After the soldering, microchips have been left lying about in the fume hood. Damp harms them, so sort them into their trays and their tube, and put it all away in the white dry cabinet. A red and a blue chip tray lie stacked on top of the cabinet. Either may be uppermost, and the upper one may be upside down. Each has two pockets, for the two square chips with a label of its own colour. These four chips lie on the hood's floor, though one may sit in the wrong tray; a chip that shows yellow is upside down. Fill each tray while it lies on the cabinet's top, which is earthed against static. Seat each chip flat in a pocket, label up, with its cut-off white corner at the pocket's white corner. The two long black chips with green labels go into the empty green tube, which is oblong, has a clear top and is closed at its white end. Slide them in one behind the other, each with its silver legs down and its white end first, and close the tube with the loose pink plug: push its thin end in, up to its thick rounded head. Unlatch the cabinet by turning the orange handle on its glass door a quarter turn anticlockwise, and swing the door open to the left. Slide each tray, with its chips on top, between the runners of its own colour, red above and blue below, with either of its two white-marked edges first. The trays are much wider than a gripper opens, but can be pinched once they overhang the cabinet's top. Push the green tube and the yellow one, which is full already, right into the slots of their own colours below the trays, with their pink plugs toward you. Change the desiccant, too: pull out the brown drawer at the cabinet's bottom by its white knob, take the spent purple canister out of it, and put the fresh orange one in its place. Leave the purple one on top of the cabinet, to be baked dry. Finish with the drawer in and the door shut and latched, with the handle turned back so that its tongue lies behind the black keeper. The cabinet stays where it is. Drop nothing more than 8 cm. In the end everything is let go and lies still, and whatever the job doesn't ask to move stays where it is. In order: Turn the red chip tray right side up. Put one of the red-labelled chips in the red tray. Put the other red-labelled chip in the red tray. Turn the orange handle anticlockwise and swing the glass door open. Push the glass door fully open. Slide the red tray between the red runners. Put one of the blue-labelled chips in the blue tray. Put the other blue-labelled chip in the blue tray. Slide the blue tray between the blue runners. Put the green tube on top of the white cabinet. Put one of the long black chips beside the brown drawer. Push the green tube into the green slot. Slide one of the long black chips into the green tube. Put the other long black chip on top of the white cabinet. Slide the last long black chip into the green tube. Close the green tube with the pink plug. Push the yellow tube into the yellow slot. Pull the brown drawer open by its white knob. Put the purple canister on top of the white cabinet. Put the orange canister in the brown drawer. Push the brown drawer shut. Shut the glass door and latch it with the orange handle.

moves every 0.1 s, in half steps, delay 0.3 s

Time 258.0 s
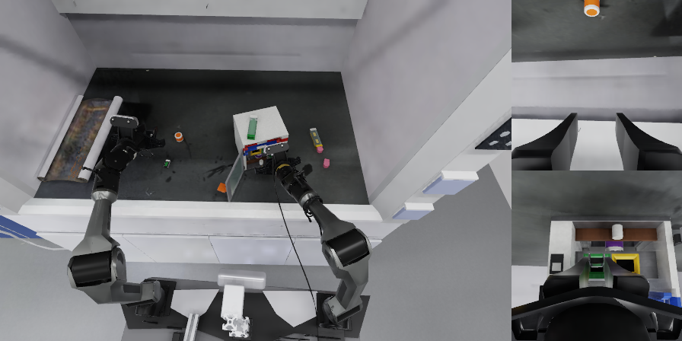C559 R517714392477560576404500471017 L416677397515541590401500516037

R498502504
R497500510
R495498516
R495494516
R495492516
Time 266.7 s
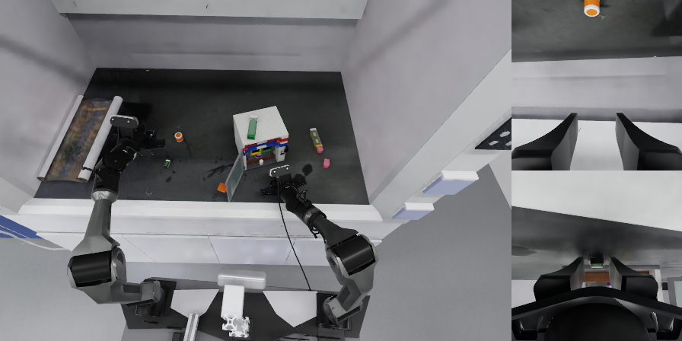C559 R522729379477561576404499471029 L416677397515541590401500516037

R504480496
R503454490504496506500
R505430486507494508500
R497404492509490515500
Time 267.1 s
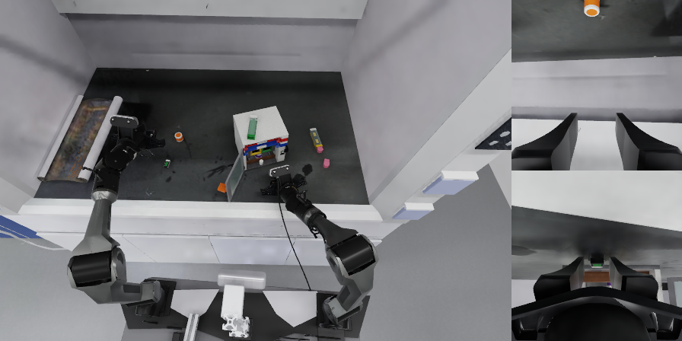C559 R522728379476561576404499471029 L416677397515541590401500516037

R488392503507488520500
R477382514505486520500
R467376520503486518500
R467382518499490510510
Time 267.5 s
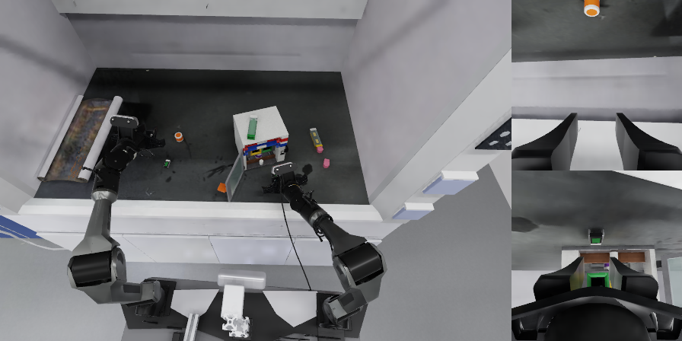C559 R522717378470556577406495467029 L416677397515541590401500516037

R471388518498494502510
R479394519498502496507
R481398519500508494500
R487406521501518492500
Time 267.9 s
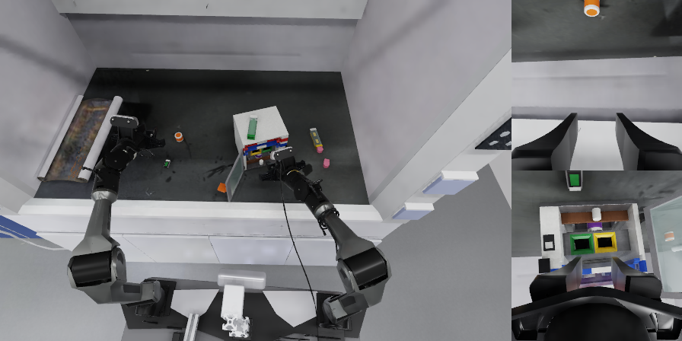C559 R516699382461554575409490460038 L416677397515541590401500516037

R492408525505524492500
R492408527512534493500
R492410527516538495500
R484420529520544499500
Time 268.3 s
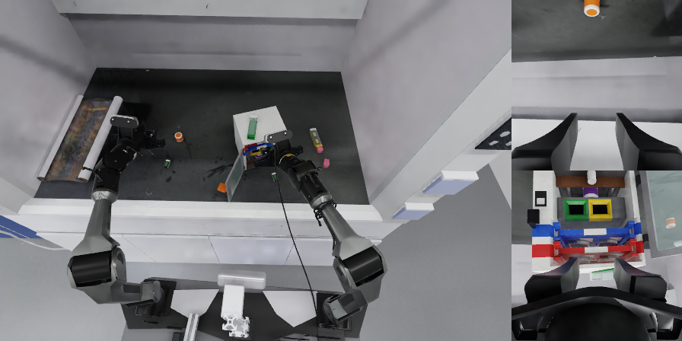C559 R512684386469556576406495465041 L416677397515541590401500516037

R478430530524546500500
R476452528524542500500
R480468523522534501500
R487476519520528501500
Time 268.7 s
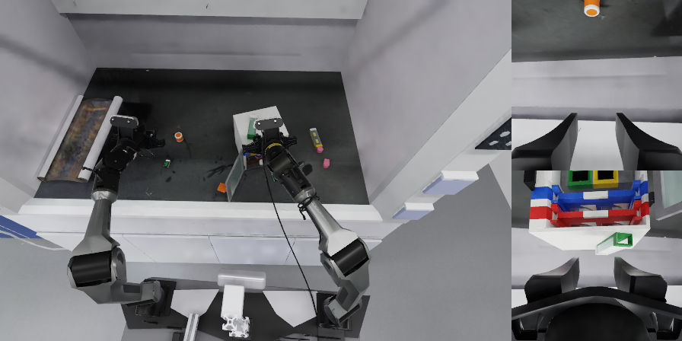C559 R507674390487551585401500485041 L416677397515541590401500516037

R495474514518524501500
R503468510516520499500
R509466507516516499500
R512466505516516497500
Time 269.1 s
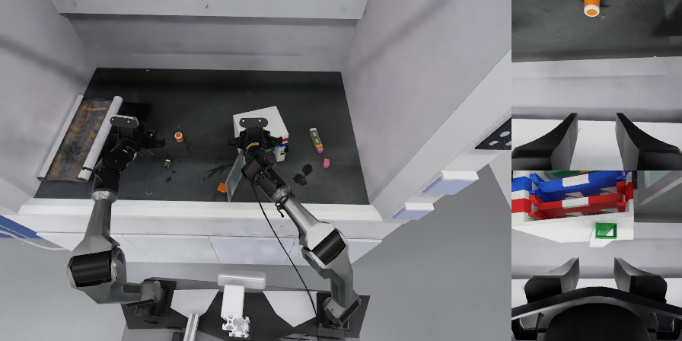C559 R500675394499546589400499499041 L416677397515541590401500516037

R512466505516516497500
R512466503516514497500
R514464503514514497500
R520460501514512497500
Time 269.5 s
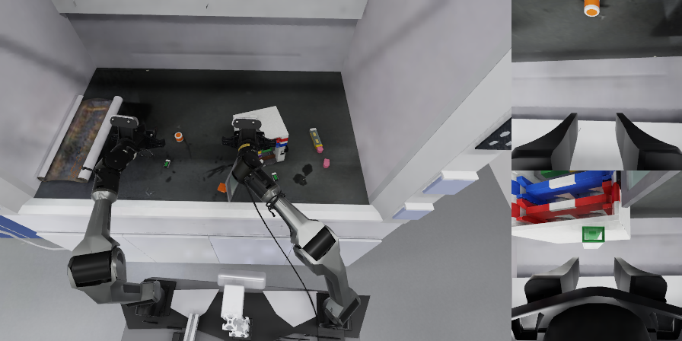C559 R497677395503543590400498504041 L416677397515541590401500516037

R526458498512510497500
R528458498512510495500
R528458498512508495500
R528456498512508495500
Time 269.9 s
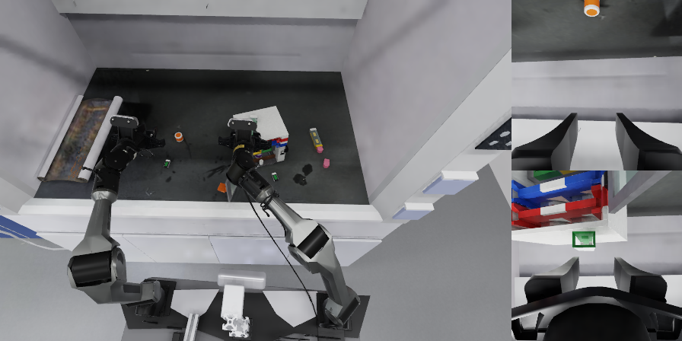C559 R495678395505542591400498506041 L416677397515541590401500516037

R528458498512508495500
R526460498510508497500
R520466497508506499500
R514474497506504500500
